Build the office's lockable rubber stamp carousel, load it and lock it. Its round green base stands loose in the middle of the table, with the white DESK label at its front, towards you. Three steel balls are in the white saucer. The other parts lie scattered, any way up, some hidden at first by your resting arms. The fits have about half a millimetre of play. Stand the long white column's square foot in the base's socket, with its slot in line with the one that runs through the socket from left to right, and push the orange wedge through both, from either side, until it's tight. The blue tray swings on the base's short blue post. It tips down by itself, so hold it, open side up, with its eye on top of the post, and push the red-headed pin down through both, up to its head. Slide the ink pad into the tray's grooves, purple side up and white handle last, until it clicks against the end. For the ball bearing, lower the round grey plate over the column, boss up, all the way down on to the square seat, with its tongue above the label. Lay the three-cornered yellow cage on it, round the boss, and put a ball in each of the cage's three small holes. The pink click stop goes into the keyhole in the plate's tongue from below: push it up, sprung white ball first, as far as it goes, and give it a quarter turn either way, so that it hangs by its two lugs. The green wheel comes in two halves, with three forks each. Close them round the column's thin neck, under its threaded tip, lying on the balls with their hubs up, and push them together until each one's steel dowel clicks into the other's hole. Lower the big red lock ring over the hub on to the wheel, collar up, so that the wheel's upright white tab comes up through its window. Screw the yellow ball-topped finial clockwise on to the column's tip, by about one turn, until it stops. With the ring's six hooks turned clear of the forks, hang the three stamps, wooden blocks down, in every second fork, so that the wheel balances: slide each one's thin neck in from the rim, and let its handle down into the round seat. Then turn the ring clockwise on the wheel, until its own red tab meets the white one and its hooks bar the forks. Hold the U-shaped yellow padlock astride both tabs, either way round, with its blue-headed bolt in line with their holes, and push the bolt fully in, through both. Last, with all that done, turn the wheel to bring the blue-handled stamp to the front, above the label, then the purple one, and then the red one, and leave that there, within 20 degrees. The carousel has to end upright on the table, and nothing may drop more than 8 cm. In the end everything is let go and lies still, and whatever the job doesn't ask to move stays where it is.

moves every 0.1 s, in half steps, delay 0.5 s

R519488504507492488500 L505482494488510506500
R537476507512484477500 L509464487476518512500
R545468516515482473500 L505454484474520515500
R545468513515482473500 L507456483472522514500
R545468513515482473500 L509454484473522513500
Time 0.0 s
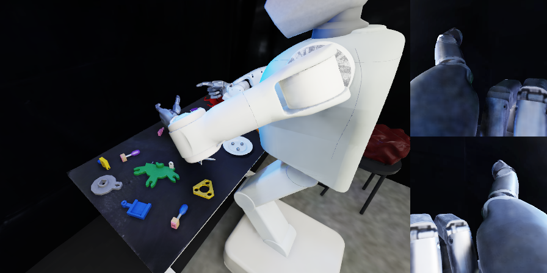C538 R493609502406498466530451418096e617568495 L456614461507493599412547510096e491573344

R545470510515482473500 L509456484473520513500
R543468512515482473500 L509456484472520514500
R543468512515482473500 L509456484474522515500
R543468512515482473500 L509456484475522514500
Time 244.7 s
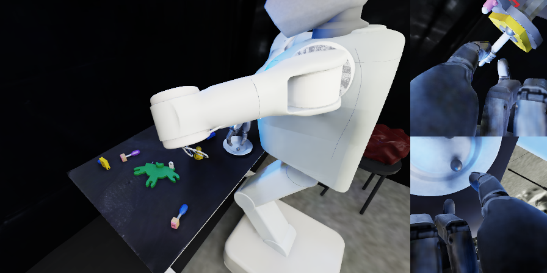C538 R536643418504596474599500516037e599554495 L488608455537549579410498543019e485554334

R503508502
R504506501
R504506501
R503506502
R503506502
R503506502
R503508502
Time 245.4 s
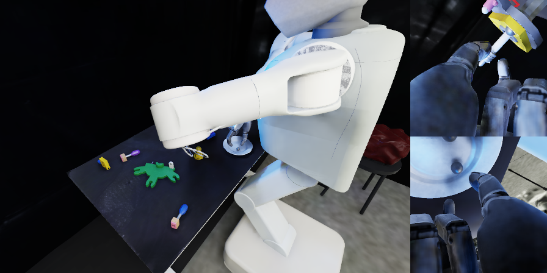C538 R536644418504597474599500516037e599555495 L488608455537549579410498543019e485554334

R504508501
R504506501
R502504501
R502504501
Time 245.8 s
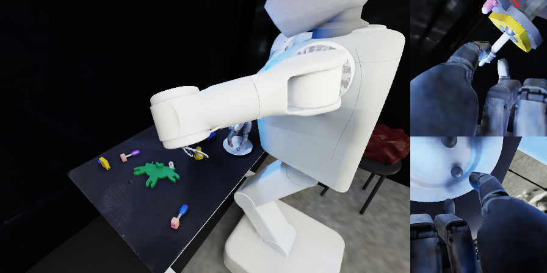C538 R537645418504597474599500516037e599555495 L488608455537549579410498543019e485554334

R503506500
R503508500
R501508498
R501508498
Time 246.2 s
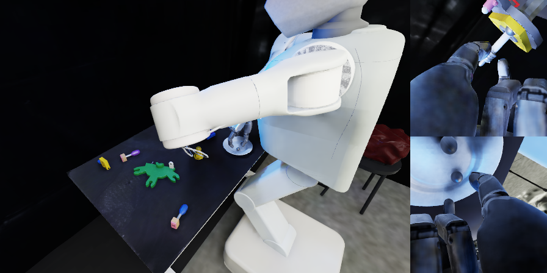C538 R538646419504597474599500516037e599556495 L488608455537549579410498543019e485554334

R501506498
R501506498
R501506498
R500506497
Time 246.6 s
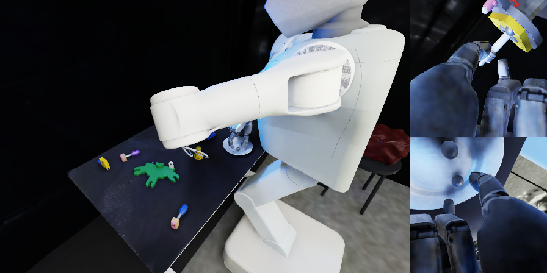C538 R538647419504597474599500515037e600556494 L488608455537549579410498543019e485554334

R500508497
R501506498
R500506500
R498504499
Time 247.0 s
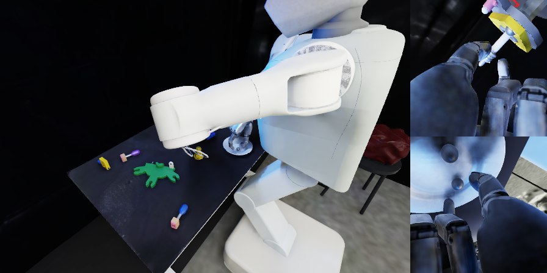C538 R539649419504596474599500516037e599557494 L488608455537549579410498543019e485554334

R500504497
R500502500500500503488
R500500500500500503488
R500500500500500500495
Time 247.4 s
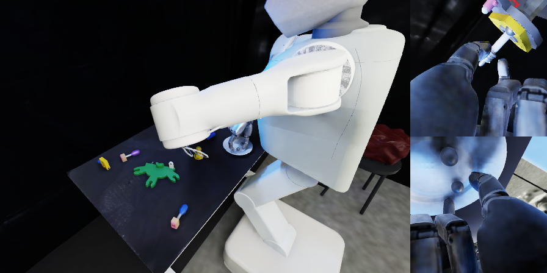C538 R539650418504597474599500516037e599558494 L488608455537549579410498543019e485554334

hold
hold
hold
R500502500
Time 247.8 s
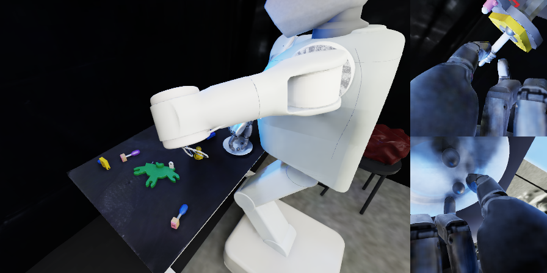C538 R538651418503597474599501516027e599558494 L488608455537549579410498543019e485554334

R500504500
R500504500500500500477
R500502500500500500477
R500500500500500500492
R500500500500500500492
R500500500500500500492
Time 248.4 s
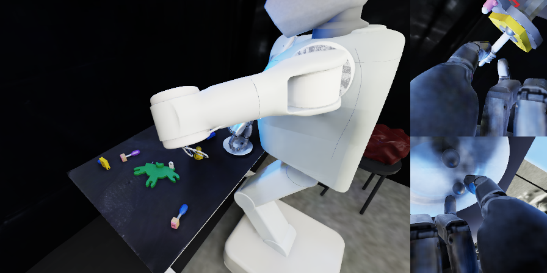C538 R538651418503597474599501516024e599558494 L488608455537549579410498543019e485554334

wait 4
R498470503
R495442506497502500492
R474436535488510503492
R456440560478516503492
R447440573475518504492
R444442576474520505492
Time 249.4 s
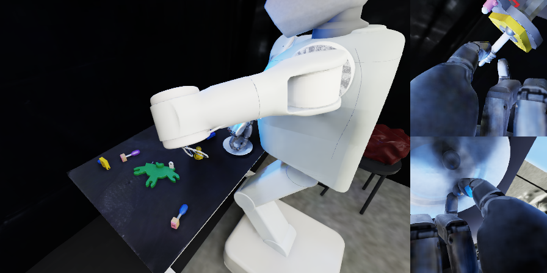C538 R539650418503597474599501516011e599558494 L488608455537549579410498543019e485554334

R467468545485512504492
R493492512
hold
hold
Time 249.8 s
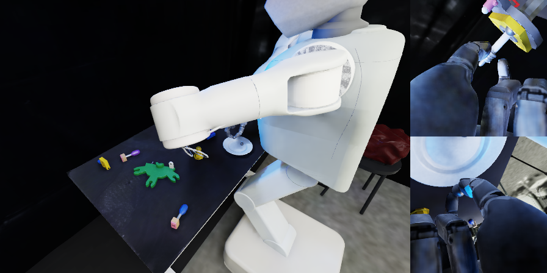C538 R532637426499593463600504508011e606552497 L488608455537549579410498543019e485554334

hold
R494492518497504498492e509500502
R483466560486514495492e535500506
R476434611474524495492e566498508
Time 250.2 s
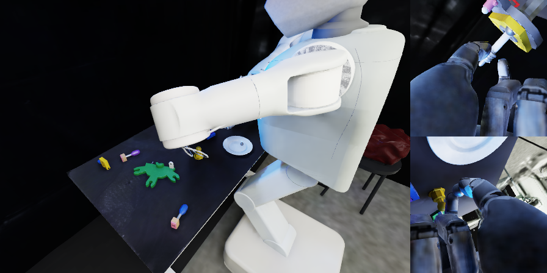C538 R526631434494589455600507500011e611551499 L488608455537549579410498543019e485554334

R483404649464530498492e584498507
R497384659459532505492e590496502
R510388639465526511492e578494498
R513424591477516511492e550494497
R508470536490506503492e518498499
R502496507
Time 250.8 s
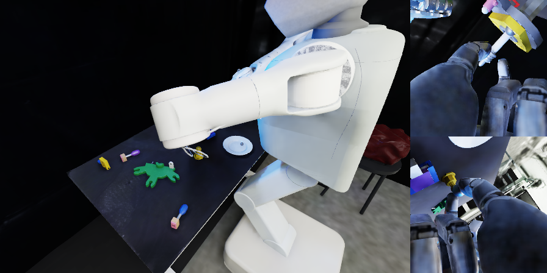C538 R523620451490582443599503488011e619551500 L488608455537549579410498543019e485554334

hold
hold
hold
R484504501499502502492e487508501
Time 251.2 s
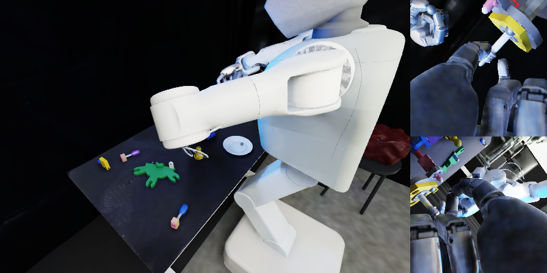C538 R524601474476567430596504472011e633550499 L488608455537549579410498543019e485554334

R442514502492506504492e454532499
R398528497482512507492e419560493
R383538486474516508492e405578480
R395540480474516505492e417576471
R433530483482512504492e446554475
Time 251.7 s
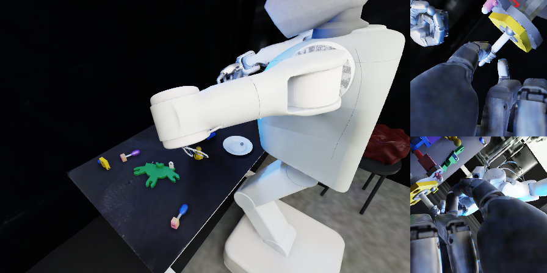C538 R523601475476566429596504471011e631551499 L488608455537549579410498543019e485554334

R474512491492504501492e479522487
R494502501
hold
hold
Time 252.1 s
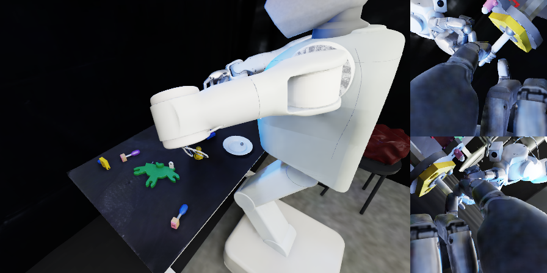C538 R503607474466555424592504461011e618562497 L488608455537549579410498543019e485554334

hold
R498502499
R500506497
R500508497502502501492
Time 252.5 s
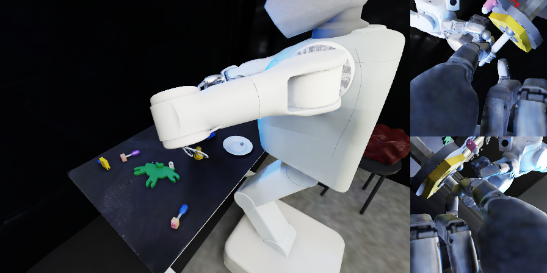C538 R497609473463550422591502458011e612567494 L488608455537549579410498543019e485554334

R498508499
R500508500
R500508500
R500508500
R500508500
R500508500
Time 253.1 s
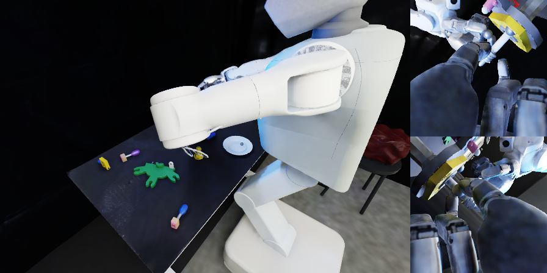C538 R497610472462550422591502458011e612568494 L488608455537549579410498543019e485554334

R500508500
R499508502
R499508502e502514494
R500504500e504512495
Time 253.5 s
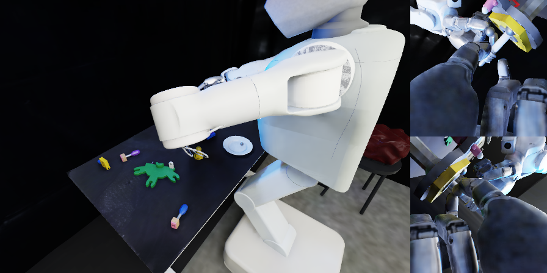C538 R497612472462550422591502458011e612568494 L488608455537549579410498543019e485554334

hold
hold
hold
hold
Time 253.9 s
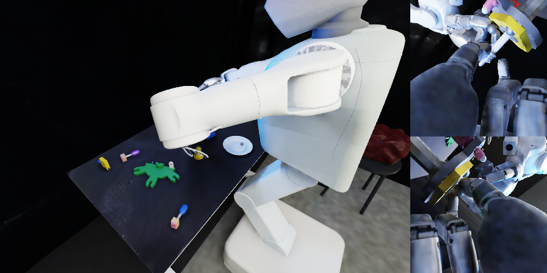C538 R497613473462550422591503458011e611569493 L488608455537549579410498543019e485554334

R500502500501500498514
R500500500501500498512
R500500500500500500509
hold
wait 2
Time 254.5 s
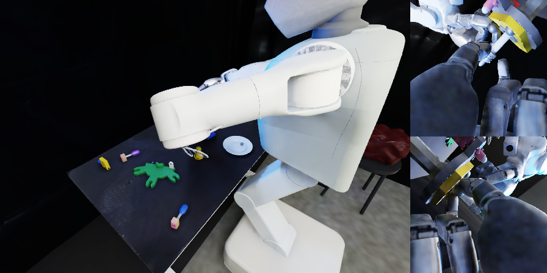C538 R497613473462550422591503458011e611570493 L488608455537549579410498543019e485554334

hold
hold
hold
hold
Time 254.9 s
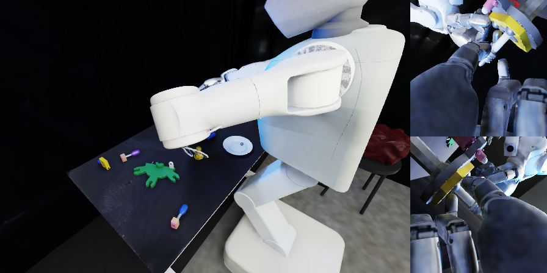C538 R497614473462550422590502458018e611570493 L488608455537549579410498543019e485554333

L516476492495506504508
L531450485491514508508
L532440484492516511511
L533442482490516510508
L518468489495510504505
L502492497
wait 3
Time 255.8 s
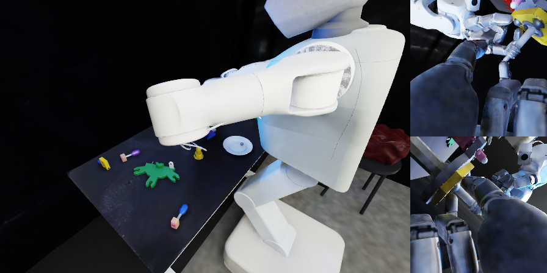C538 R497614473462550422590502458018e611570493 L495598452541556572415495552031e485548329

R504486508
R509472519
R511468525
R511468523
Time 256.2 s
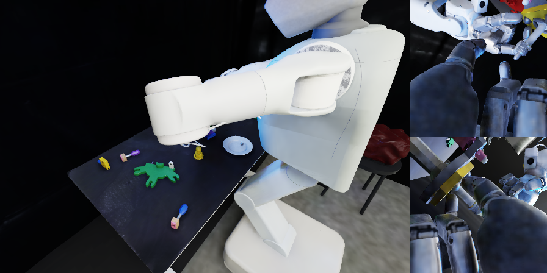C538 R497614473462550422590502458018e612570493 L496595451542558570416495555034e486546328

R506482512
R502496504
hold
hold
L513516499498504503500e498502506
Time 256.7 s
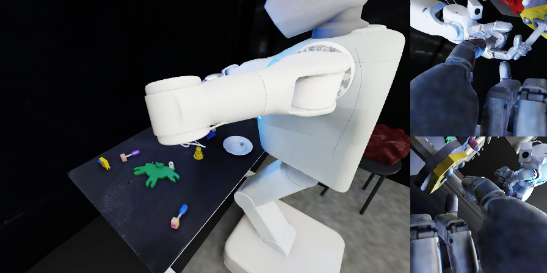C538 R499608476462550422591503458018e614568494 L496596451543558570416495555034e486546328

L548558493488514509500e495506524
L590606482478528516500e491510543
L624636467472540522500e491516560
L638648447471548526500e492520568
L636640429474550525500e496522569
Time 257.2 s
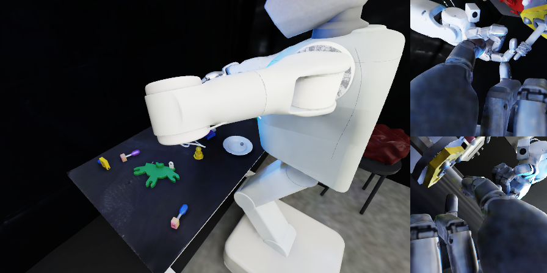C538 R499606477462550422591503458018e614567495 L497596451543558569417495555034e485546329

L621618423479548522500e501520563
L594586430485540517500e502516551
L553550455493524510500e502508531
L520518483499510504500e501504513
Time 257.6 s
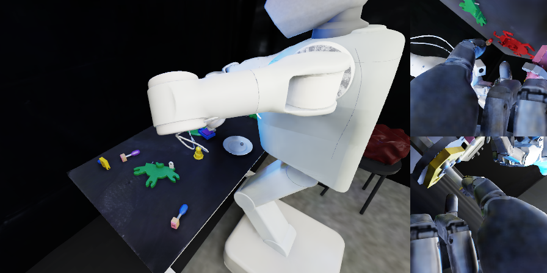C538 R499606477462550422591503458018e614567495 L517620445547574548433496574034e484549337

L504502498
hold
hold
hold
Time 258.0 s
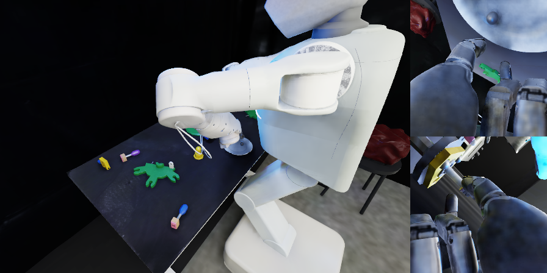C538 R499606477462550422591503458018e614567495 L539642431547586522459499591034e484552349

L500502500
L501506498
L502508497
L502506497
L502506497
L501508496
L501508496
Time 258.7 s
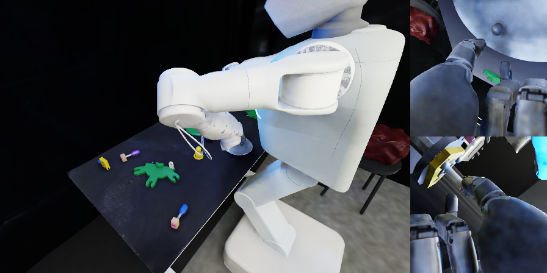C538 R499606477462550422591503458018e614567495 L541644429546586520462499592034e484553350

L502506497
L502506497
L501506498
L501508498
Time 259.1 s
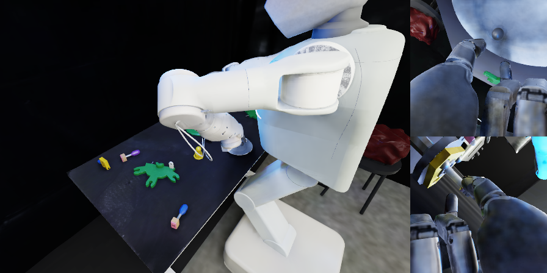C538 R499606477462550422591503458018e614567495 L541645429546586520462499592034e484554350

L500506497
L502506497
L504506498
L503506500
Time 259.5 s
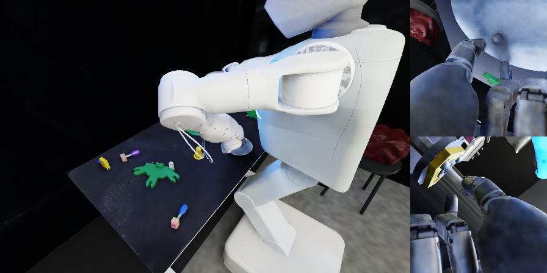C538 R499606477462550422591503458018e614567495 L542646428546586520462499592034e484554350

L501508498
L501508498
L504506498
L503504500
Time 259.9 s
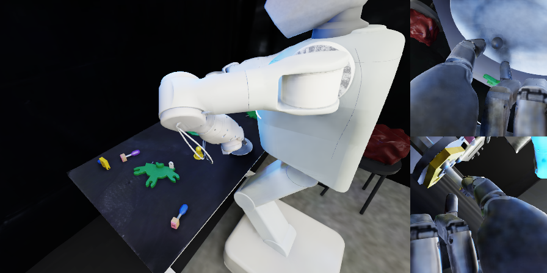C538 R499606477462550422591503458018e614567495 L542648428546586520462499592034e485555351

L503506500
L504506501
L503506502
L503506502
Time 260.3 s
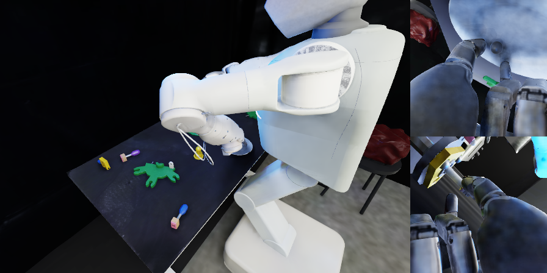C538 R499606477462550422591503458018e614567495 L542649427546586520462499592034e485556351

L504506501
L502506501
L502504501
L502504501
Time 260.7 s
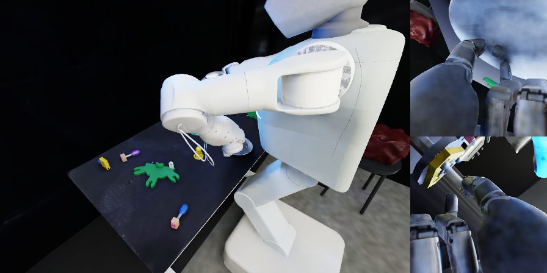C538 R499606477462550422591503458018e614567495 L543650427546586520462499592034e485557352

L500504500
L500502500498500499490
L502500501498500499490
L500500500
